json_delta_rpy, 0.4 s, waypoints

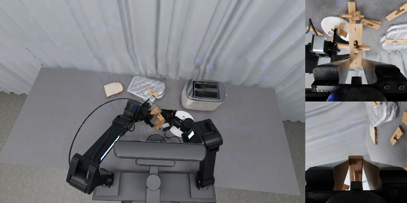R 387 -39 161, 60 79 -9, -28 10 -96, 27. L 350 27 226, 39 -62 -68, 75 64 -16, 27. Camera 73 25 1054, 39 0 -92, 3 -100 1

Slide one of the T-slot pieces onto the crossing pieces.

{"right": {"position": {"x": 0.0, "y": -0.1, "z": 0.2}, "grip": 0.18}, "left": {"position": {"x": 3.4, "y": -0.3, "z": 4.2}, "rotation": {"roll": -0.2, "pitch": -1.1, "yaw": 0.5}, "grip": 0.18}}
